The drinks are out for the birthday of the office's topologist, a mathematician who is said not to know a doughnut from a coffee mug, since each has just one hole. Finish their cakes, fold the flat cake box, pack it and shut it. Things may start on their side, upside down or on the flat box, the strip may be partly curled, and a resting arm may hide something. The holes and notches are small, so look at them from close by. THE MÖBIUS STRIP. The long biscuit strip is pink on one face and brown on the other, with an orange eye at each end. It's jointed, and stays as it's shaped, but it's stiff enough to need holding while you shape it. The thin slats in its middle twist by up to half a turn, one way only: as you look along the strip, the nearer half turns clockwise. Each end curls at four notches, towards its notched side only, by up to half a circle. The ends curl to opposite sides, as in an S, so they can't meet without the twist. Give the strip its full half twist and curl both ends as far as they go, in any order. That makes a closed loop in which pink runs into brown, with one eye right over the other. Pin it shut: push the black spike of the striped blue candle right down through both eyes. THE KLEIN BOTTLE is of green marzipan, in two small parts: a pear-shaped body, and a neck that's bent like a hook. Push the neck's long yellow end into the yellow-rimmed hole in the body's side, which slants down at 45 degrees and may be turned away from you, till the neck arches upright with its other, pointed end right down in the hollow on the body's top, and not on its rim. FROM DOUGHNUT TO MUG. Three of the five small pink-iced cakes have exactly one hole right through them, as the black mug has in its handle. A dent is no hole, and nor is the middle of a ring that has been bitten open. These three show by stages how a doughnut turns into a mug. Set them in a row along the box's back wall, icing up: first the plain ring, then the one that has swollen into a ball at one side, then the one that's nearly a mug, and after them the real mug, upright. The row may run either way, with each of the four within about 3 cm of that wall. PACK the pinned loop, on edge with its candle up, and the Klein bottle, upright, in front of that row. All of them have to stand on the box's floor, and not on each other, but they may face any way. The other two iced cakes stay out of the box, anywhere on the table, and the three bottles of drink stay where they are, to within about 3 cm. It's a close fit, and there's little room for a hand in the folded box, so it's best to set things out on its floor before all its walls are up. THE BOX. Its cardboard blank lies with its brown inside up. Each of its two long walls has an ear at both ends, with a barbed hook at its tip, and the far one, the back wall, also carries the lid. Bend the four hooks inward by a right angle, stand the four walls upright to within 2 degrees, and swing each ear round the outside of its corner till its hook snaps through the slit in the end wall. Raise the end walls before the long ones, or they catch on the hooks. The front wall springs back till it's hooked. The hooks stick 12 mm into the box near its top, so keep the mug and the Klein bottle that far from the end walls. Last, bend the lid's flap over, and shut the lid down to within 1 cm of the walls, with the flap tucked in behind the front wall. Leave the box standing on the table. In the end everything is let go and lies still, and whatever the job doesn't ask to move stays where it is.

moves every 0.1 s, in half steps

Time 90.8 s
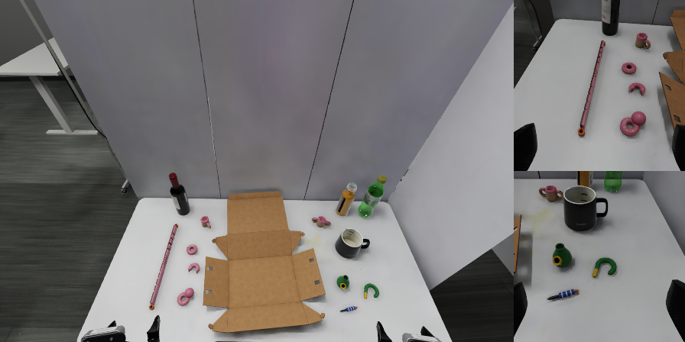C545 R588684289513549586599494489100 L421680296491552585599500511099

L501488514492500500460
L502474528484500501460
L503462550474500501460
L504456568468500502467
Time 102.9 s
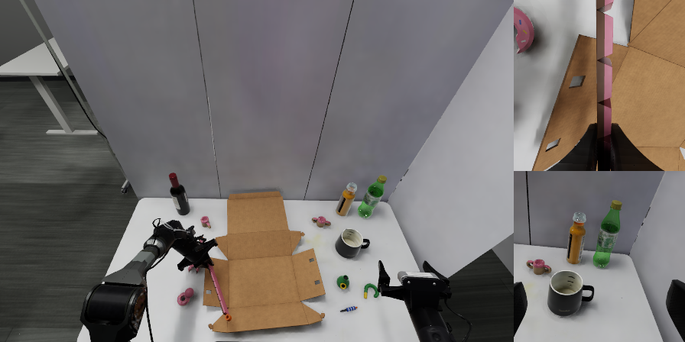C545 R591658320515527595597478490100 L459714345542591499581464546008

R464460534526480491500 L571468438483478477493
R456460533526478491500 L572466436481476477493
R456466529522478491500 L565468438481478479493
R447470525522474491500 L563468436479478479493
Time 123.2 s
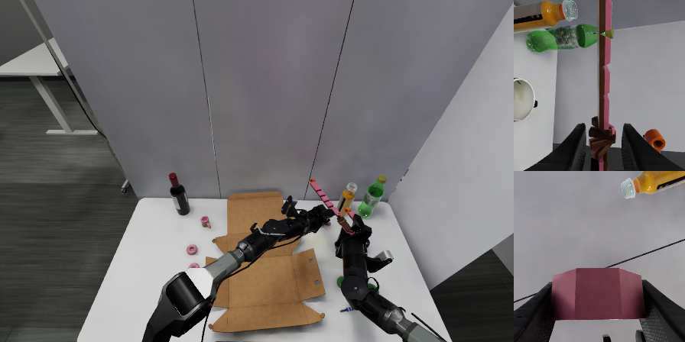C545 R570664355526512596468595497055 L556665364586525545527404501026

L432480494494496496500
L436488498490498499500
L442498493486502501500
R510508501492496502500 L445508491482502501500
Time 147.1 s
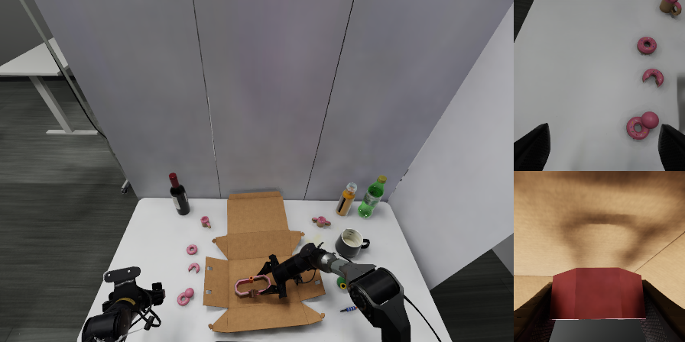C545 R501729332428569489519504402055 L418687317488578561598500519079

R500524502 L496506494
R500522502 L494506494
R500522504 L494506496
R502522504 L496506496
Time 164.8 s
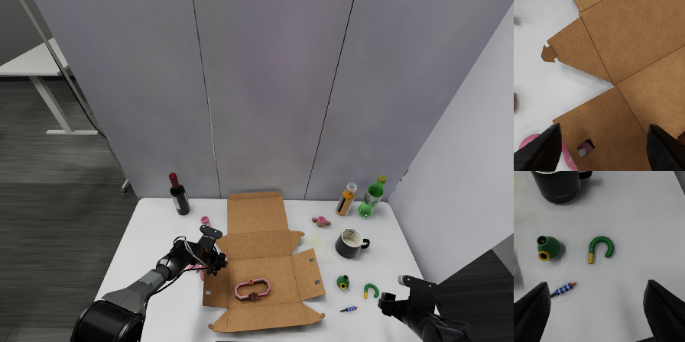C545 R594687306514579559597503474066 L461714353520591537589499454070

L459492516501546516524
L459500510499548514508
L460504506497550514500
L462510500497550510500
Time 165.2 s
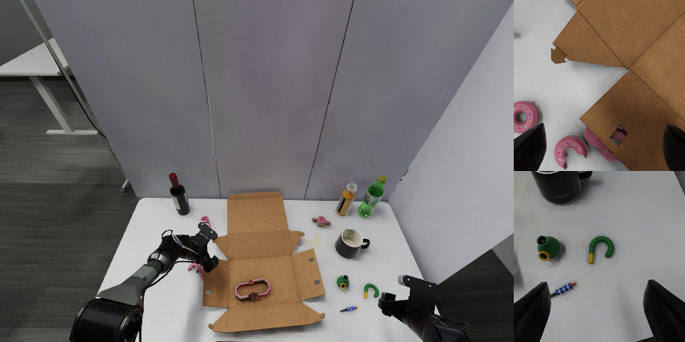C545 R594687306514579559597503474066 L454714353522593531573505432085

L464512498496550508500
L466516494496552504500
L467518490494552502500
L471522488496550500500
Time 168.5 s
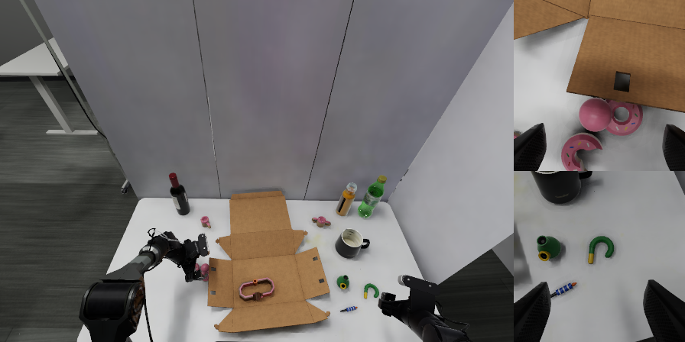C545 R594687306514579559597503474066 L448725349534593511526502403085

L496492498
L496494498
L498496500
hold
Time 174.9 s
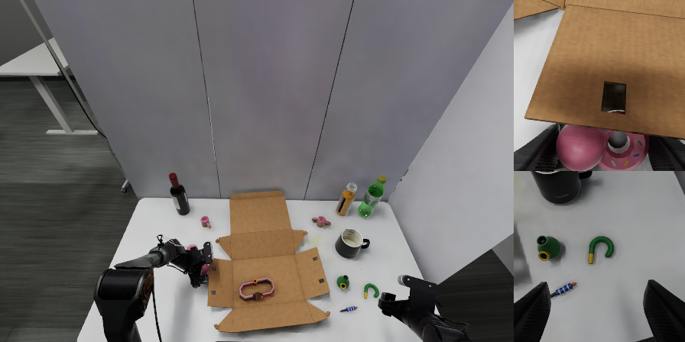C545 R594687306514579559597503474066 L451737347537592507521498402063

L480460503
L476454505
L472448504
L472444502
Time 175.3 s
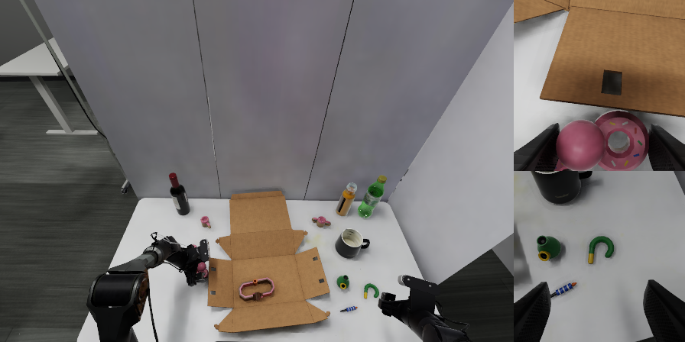C545 R594687306514579559597503474066 L449732347538592506521498402063

L476438501
L480434501
L496434502
L510436503
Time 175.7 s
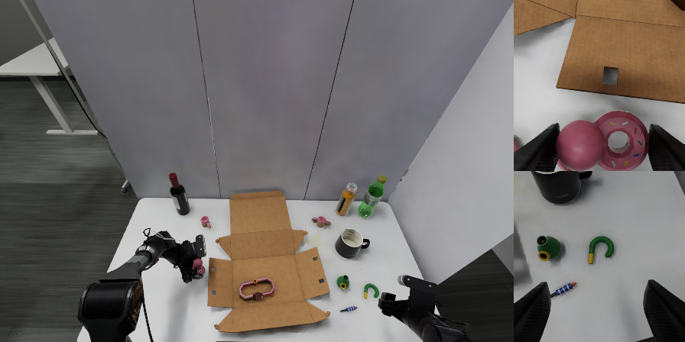C545 R594687306514579559597503474066 L447724347538592507521498402063

L539450510502504502500
L563462514500508502500
L551474513500506502500
L553490513500506502500
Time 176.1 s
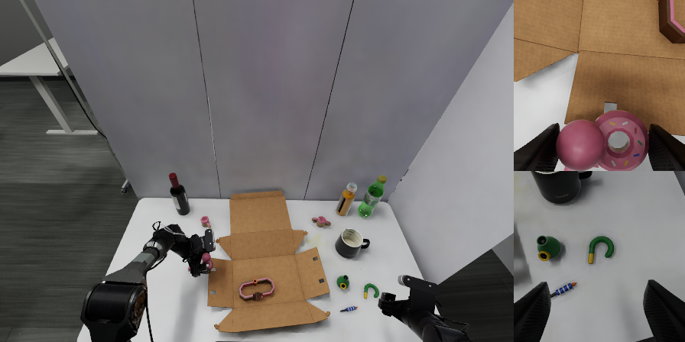C545 R594687306514579559597503474066 L456718349538592506518499402063

L561506513498508502500
L577514516498510502500
L553508515500506502500
L553508517502506502500
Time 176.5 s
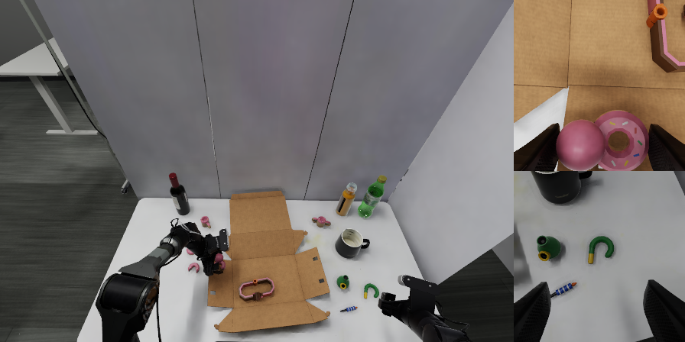C545 R594687306514579559597503474066 L466721349538593501512496401063

L561508517504506502500
L577512518504508502500
L563508514504506502500
L561508515506506502500
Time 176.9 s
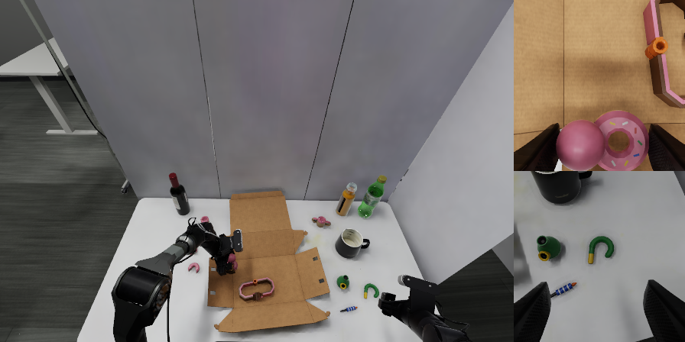C545 R594687306514579559597503474066 L478724350537593499507496400063

L561506513506506500500
L561506513506506500500
L555504511506504500500
L535500512
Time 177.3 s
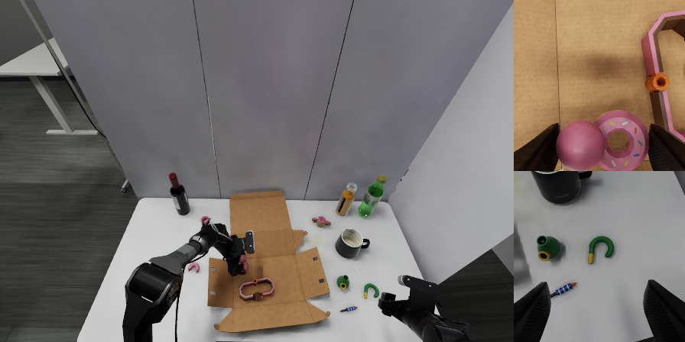C545 R594687306514579559597503474066 L487726350537593498504497400063

L529498512
L525496513504502500500
L525496511
L523496511
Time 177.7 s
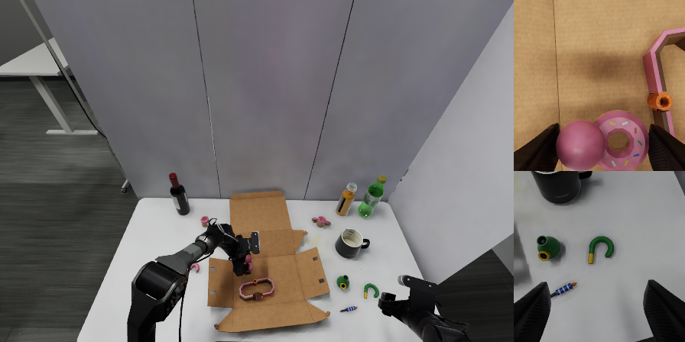C545 R594687306514579559597503474066 L491727351537593498502497400063

L519496509
L518496507504502500500
L516496507
L517496509
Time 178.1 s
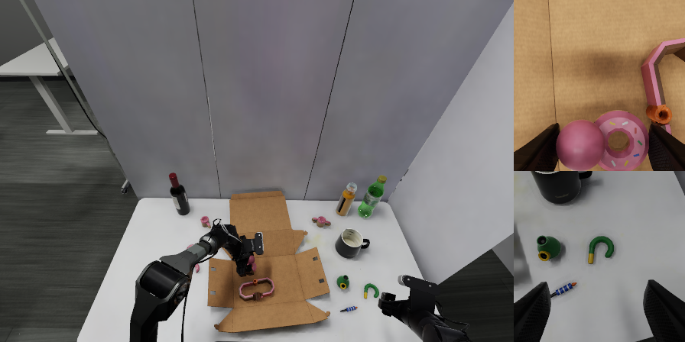C545 R594687306514579559597503474066 L494727350537593498501497400063

L513494509
L507492510
L503492512
L501492512
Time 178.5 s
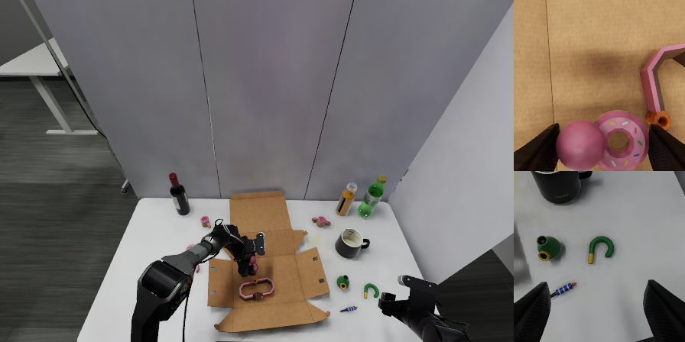C545 R594687306514579559597503474066 L495728350537593497501497400063

L501492512
L501492512
L501492512
L501492512
L501492512
L501492512
L501494510
L500494506
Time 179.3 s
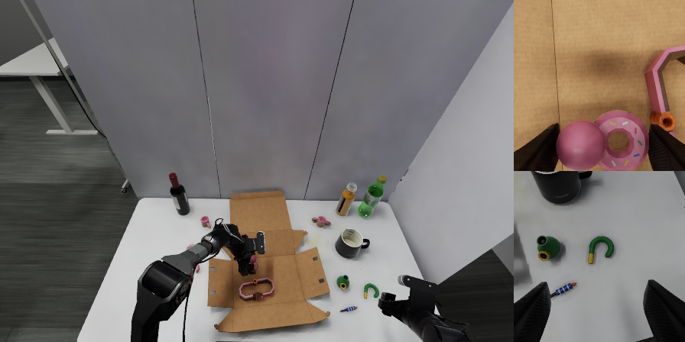C545 R594687306514579559597503474066 L495727351537593499501498400063

L500496504
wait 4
L500510500
L500520500502500500500
L500532500
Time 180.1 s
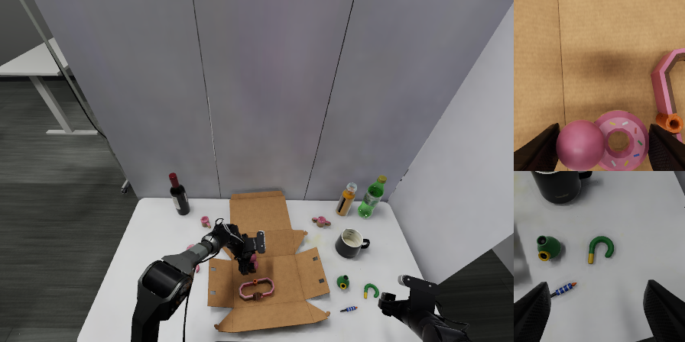C545 R594687306514579559597503474066 L496728352537593501502500400063

L500538496
L502536494
L502532492
L504526492498502500500
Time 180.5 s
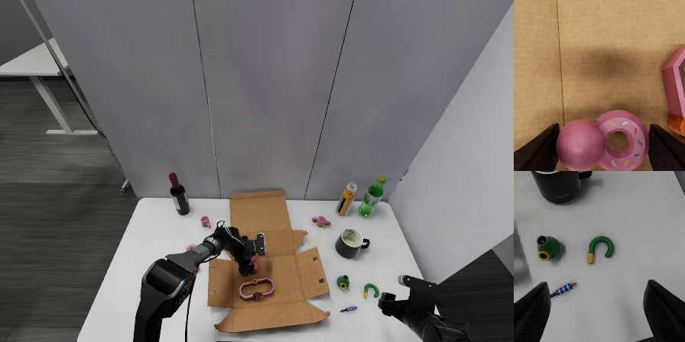C545 R594687306514579559597503474066 L495733353537593502502501400063

L503526490
L501522490
L501522490
L501522490
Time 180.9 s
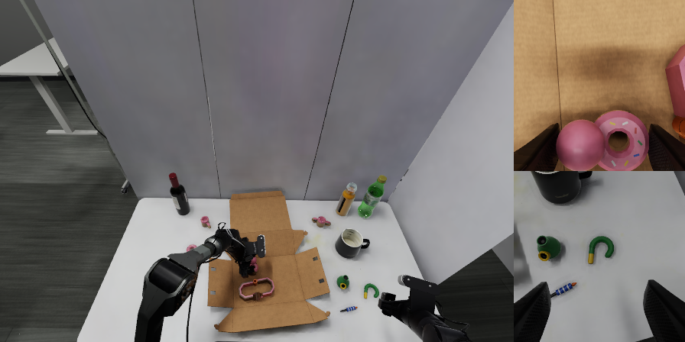C545 R594687306514579559597503474066 L496735353536593502501502400063

L501518490
L499514490
L501510490
L501508490
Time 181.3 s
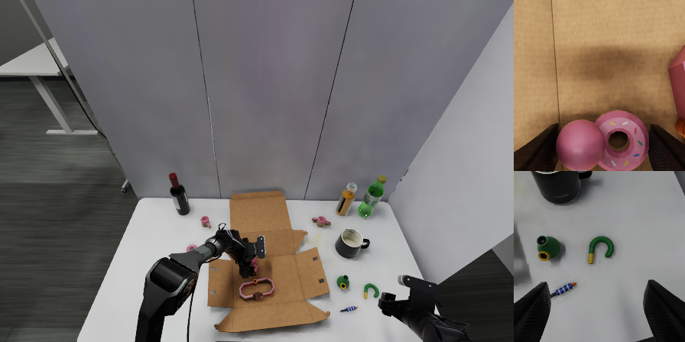C545 R594687306514579559597503474066 L496736353536593502501502400063

L499508490
L499508490
L499508490
L499508490
L499508490
L499508490
L500506492
L500504494
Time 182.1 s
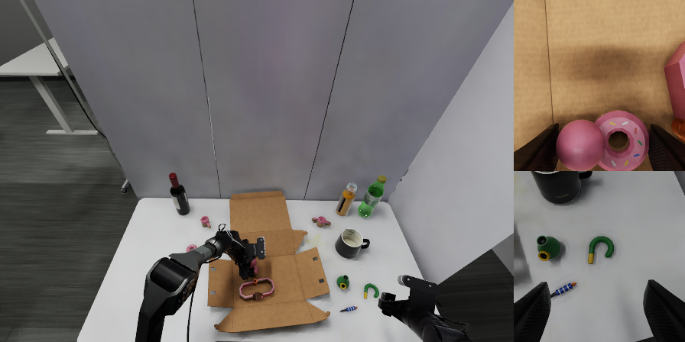C545 R594687306514579559597503474066 L496737352537593501501500400063

hold
hold
hold
L500500500500500500514
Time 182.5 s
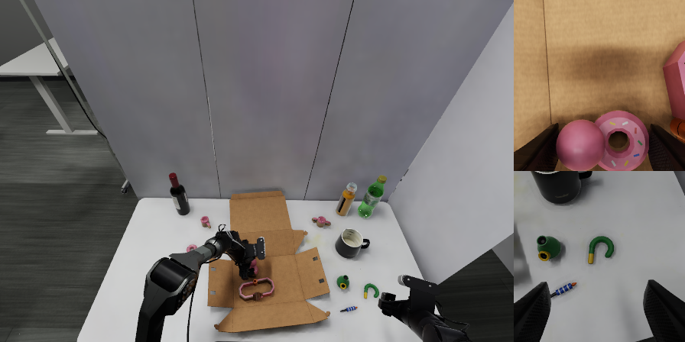C545 R594687306514579559597503474066 L496737352537593501501500400066

L500500500500500500508
hold
hold
hold
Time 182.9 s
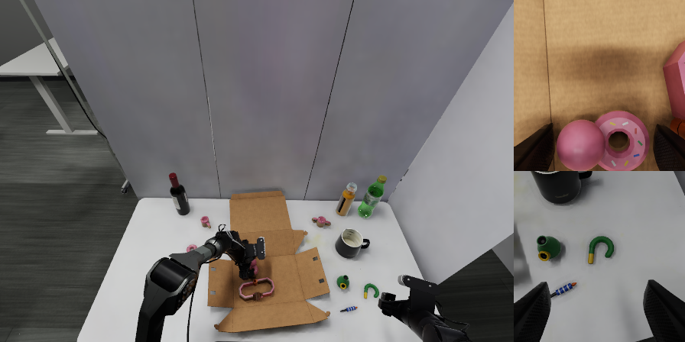C545 R594687306514579559597503474066 L496737352537593501501500400072

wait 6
R498510502496506508495 L500486500
R496520506491510515495 L498474498
R490532509483518525490 L494454500500498500500
R487540511480524531490 L492436502
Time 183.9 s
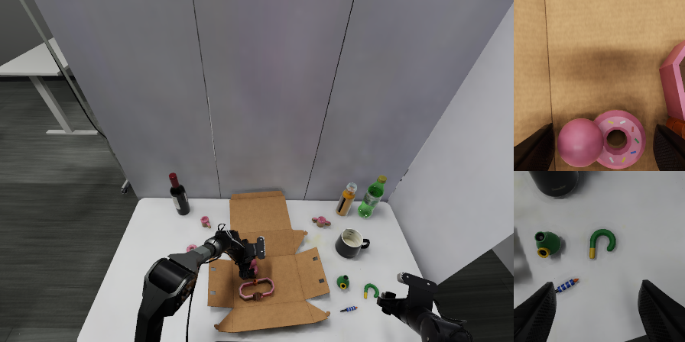C545 R594690307511583554595507469056 L495735351537593500501500400072

R485544511478528535490 L476422501502490502500
R485544511476530535490 L460416502502484502500
R484540509478530533490 L440422497500474504500
R484536507478528531490 L423436492498468504500
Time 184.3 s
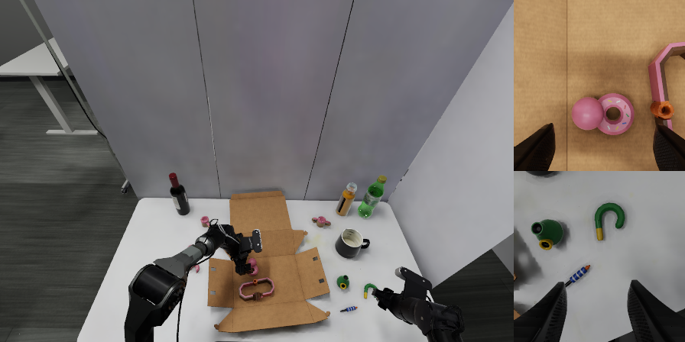C545 R592698308503591541586519453041 L491723351537593505510501401072

R486526505483522525490 L429454490496470504500
R486526505481522523490 L427458488496468504500
R486528505481524523492 L421458486498466504500
R488526505481524521500 L427462488498468504500
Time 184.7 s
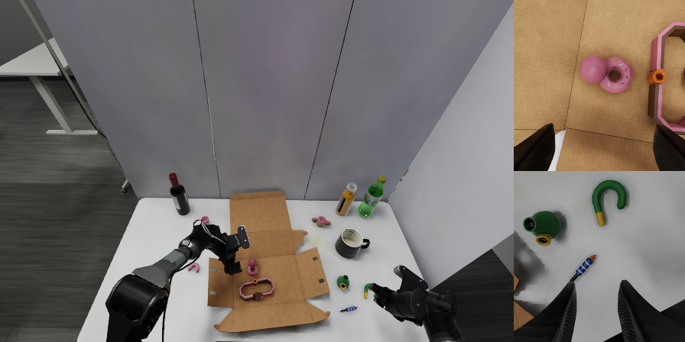C545 R590704309496595532578523441028 L480716349534593509528500404072

R488526505481526523500 L425462486500466504500
R486530505477526523500 L421460482500464504500
R486522505481522521500 L431464484500468504500
R486524505479524521500 L429464482500466502500
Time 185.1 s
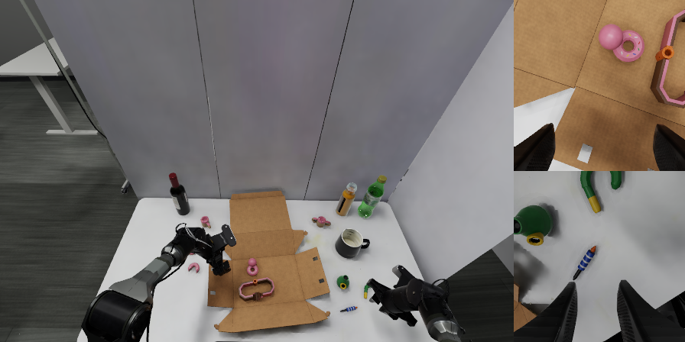C545 R589709310489597522567523429028 L469711347531594516545500411072

R484528505477528521500 L425464478502462502500
R486524505481524517500 L437470482502468502500
R486526505479526519500 L433468480502466502500
R486528509477530521500 L427466476502460502500
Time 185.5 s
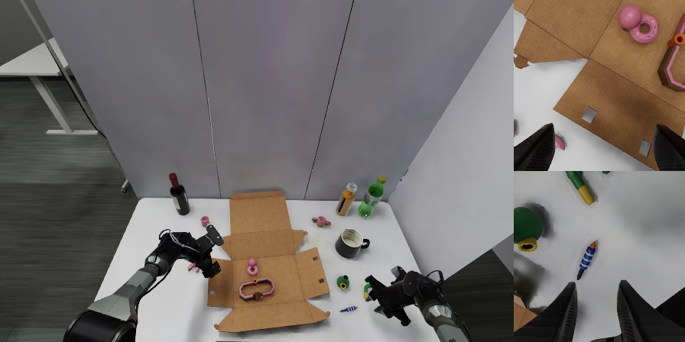C545 R587714311483598513555521419028 L460706344528594521560500420072

R488520507481524517500 L441472481502468502500
R486522509479526517500 L439472477504466502500
R484528509475530519500 L432470472506462502500
R483534513471534522500 L422466464506454500500
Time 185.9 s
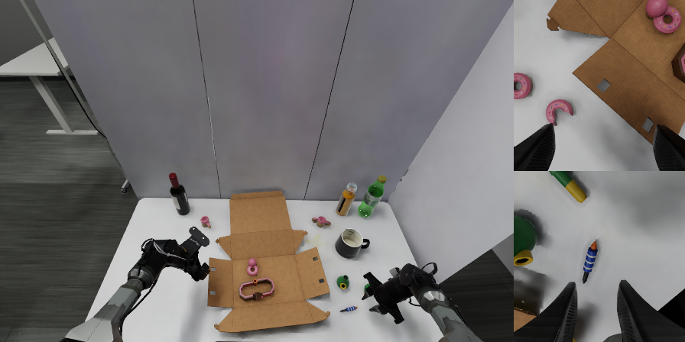C545 R586719313476597505541515410028 L450701340523593529575502434072

R483536513469536522500 L420464464508450500500
R485530513471532520500 L422466462508450500500
R487526511475530515500 L426470460510450499500
R488514507483520511500 L428472458510450499500
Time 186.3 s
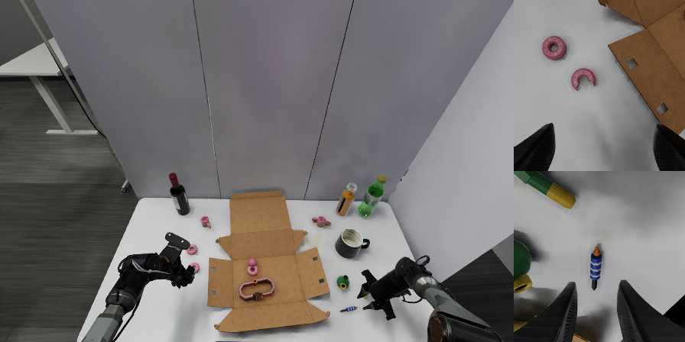C545 R585724316468595497524505403028 L439696334515591539590503457072

R492504500490512507500 L429474456512450497500
R494498498494506504500 L433474456514450497500
R494496498496504504500 L435474456514452497500
R494496498496502504500 L439476455514452497500
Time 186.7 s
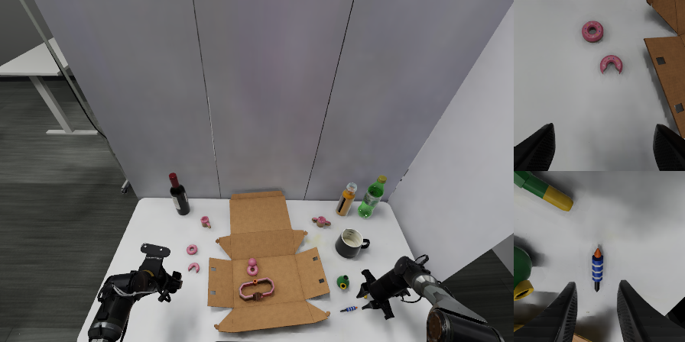C545 R585725316467594496522503402028 L429692327506587548598503482072

R494496498496502504500 L445478457514456499500
R494496496 L460484468512466499500
R494498496 L464486472510472499500
R494498496 L467488476510474499500
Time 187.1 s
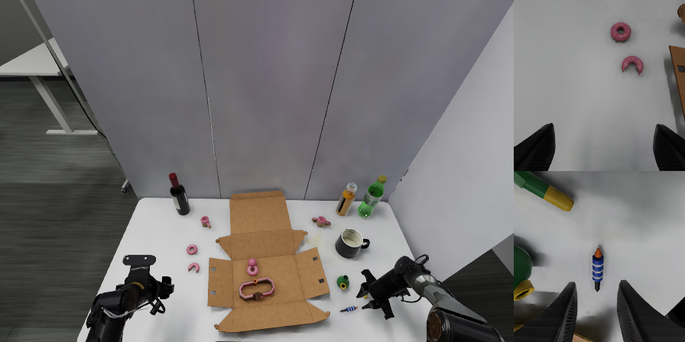C545 R585725316467594496522503402028 L424690323498584554600502501072

R494496496 L471488476510476499500
R494496496 L475490477508478500500
R494498496 L479492485504486502500
R494498496 L481494487504486502500
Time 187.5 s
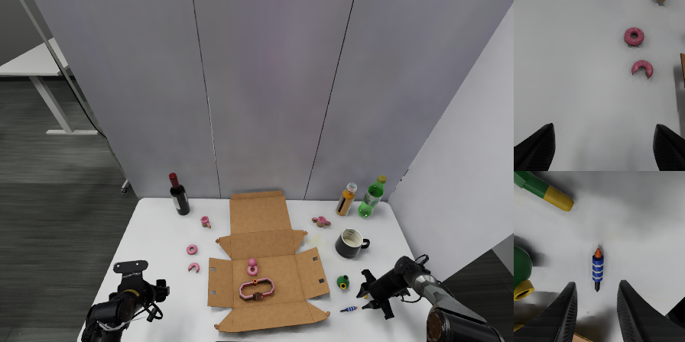C545 R585725316467594496522503402028 L421689320494582557600500510072

R494496496 L481496485504486502500
R494496496 L479494483506484502500
R494498496 L479494481506484502500
R494498496 L481494485504488502500
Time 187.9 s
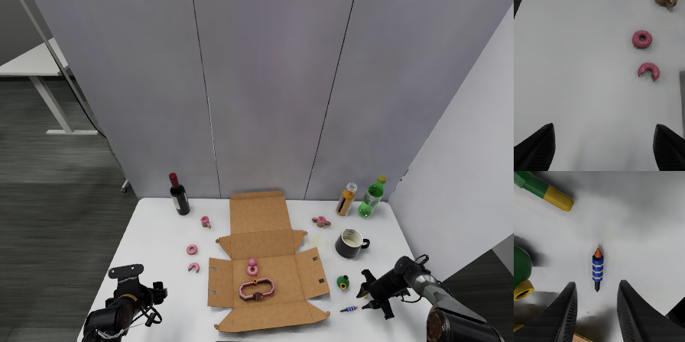C545 R585725316467594496522503402028 L419688318491580559599500516072

R494496496 L485494489502492502500
R494496496 L490496493502494502500
R494498496 L492496494
R494498496 L494496496
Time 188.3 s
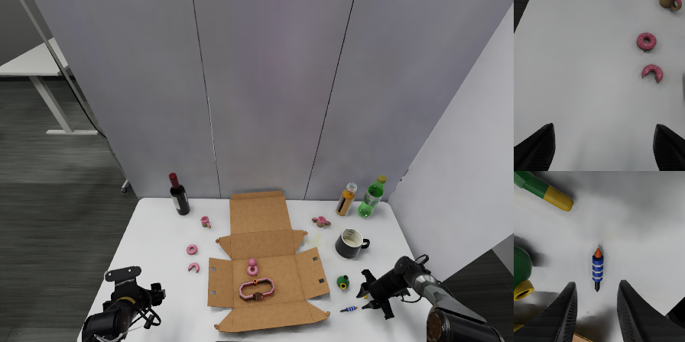C545 R585725316467594496522503402028 L418688317489580559598499519072

R494498496 L494496498
R494498496 L494496498
R494496496 L494496498
R494496498 L494496498
R496498500 L494496498
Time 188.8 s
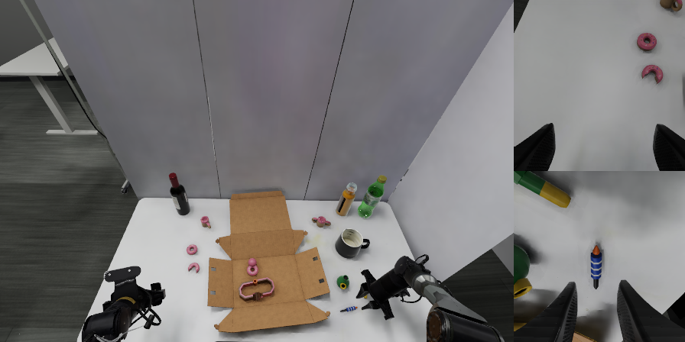C545 R584725316466594495521503402028 L418688317489580559598499519072

L494496498
L494496498
L494496498
L494496498
L494496498
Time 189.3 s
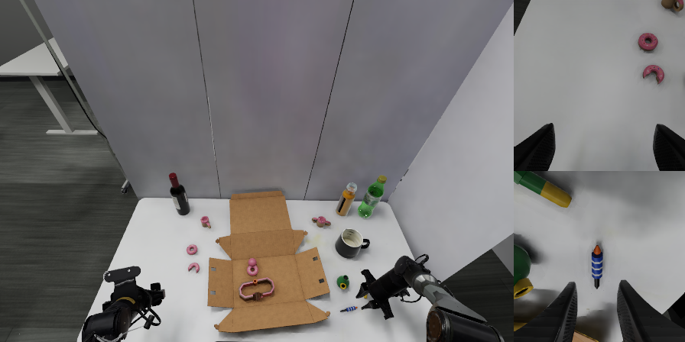C545 R584725316466594495521502402028 L418688317489580559598499520072

L496496498
L496496498
R494514498 L496496498
R488528497 L496496498
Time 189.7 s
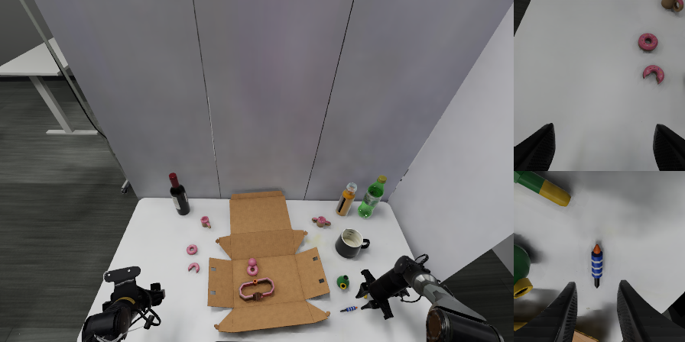C545 R584725316465594495520502402028 L418688317489580559598499520072

R484540497 L496496498
R482544495 L496496498
R484540497 L496496498
R488534497 L496498498
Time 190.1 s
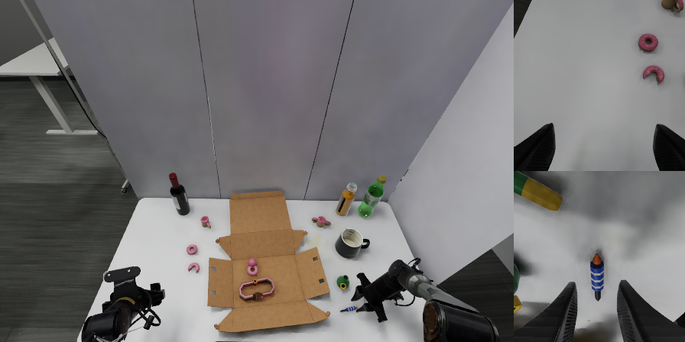C545 R581731315465593494519501402028 L418688317488579560598500520072

R490528497 L496498498
R490524497 L496498498
R492522496500498500500
R492522496
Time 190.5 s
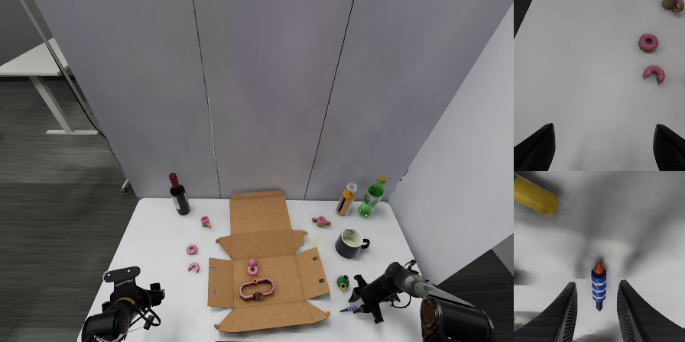C545 R580734315464593494518501402028 L418688317488579560598500520072

R492522494
R492520494
R496514494
R498508496
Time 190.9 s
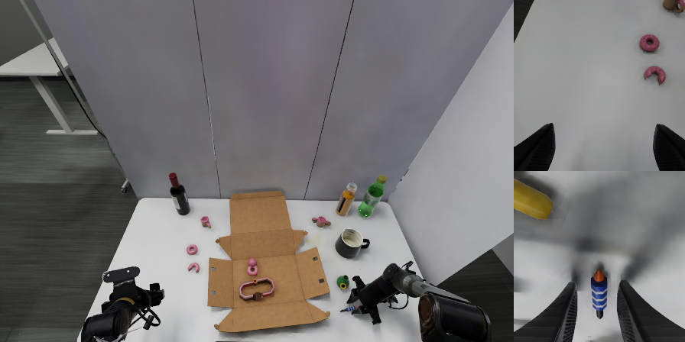C545 R579737315464593494518501402028 L417688317488579560598500520072

R498506496
R498506496
R498504496
R498504496
R498504496
R498504496
R500504496
R500504496
hold
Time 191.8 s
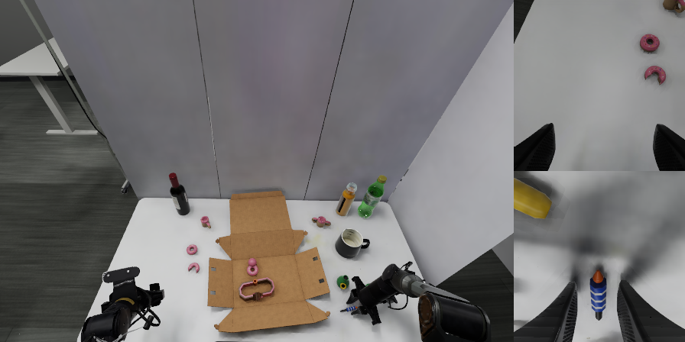C545 R579737315464593494519501402028 L417688317488579560598500520072

hold
hold
R500502498502498500495
R500502498502498500495
R500500500500500500490
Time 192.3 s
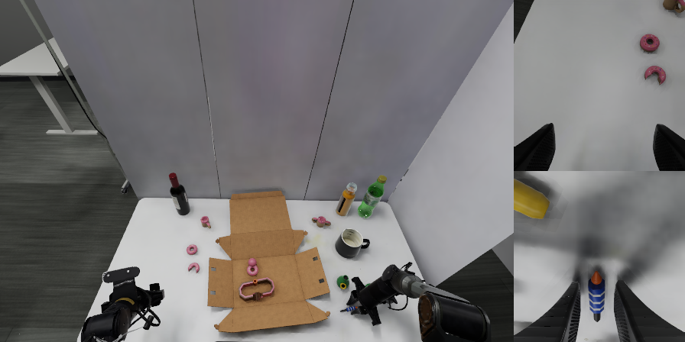C545 R579737315465593494520502402021 L417688317488579560598500520072

R500500500500500500490
R500500500500500500490
R500500500500500500493
R500500500500500500494
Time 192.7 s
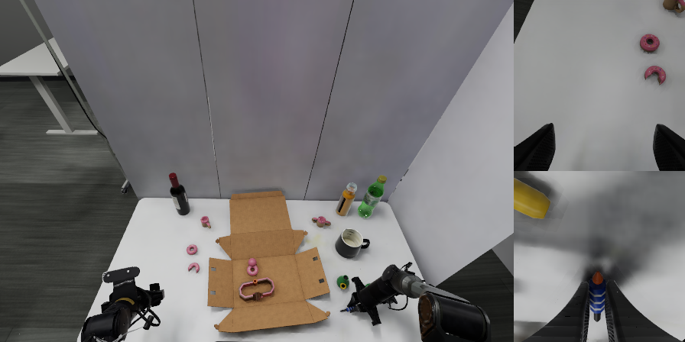C545 R579737315465593494520502402010 L417688317488579560598500520072

R500500500500500500495
R500500500500500500495
R500500500500500500495
R500500500500500500505
hold
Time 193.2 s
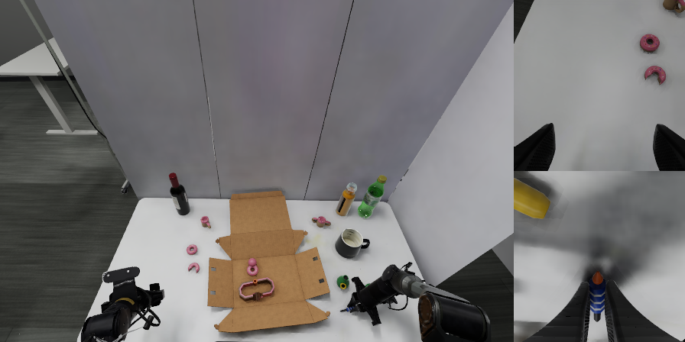C545 R579737315465593494520502402010 L417688317488579560598500520072

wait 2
R500480500
R500460502502498498500
R490436507508492498500
R485424515514488497500
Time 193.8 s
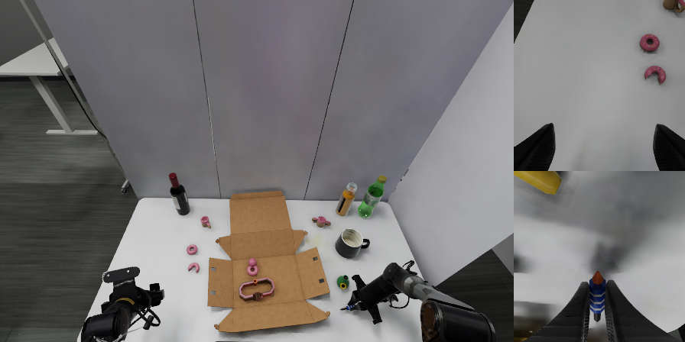C545 R578732315465594496522504403010 L417688317488579560598500520072

R469428524522480495500
R460434530528476494500
R448444535532470494500
R442448539536468494500
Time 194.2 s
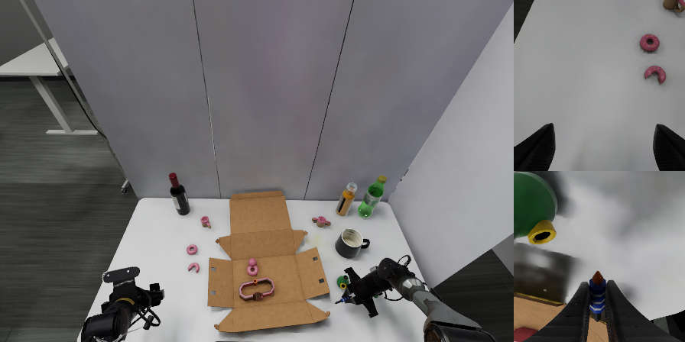C545 R570722319467594504536516408010 L417688317488579560598500520072

R436452544540466494500
R435454548544466496500
R429454548544466498500
R427454548544468500500
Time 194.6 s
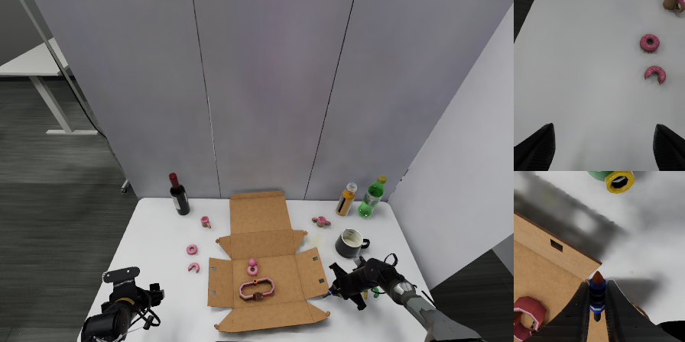C545 R559717324467593516554532422010 L417688317488579560598500520072

R422456544544468502500
R420456545546468501500
R418456541546468501500
R416458539546468501500
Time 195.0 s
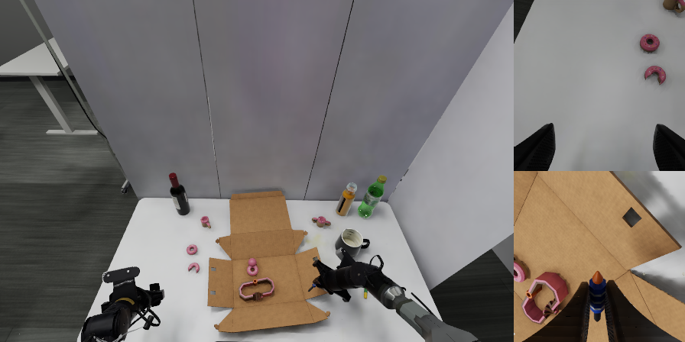C545 R545712329462588529567547443010 L417688317488579560598500520072

R444468529534478500500
R443470527534480500500
R433470526536476500500
R419470527544472500500
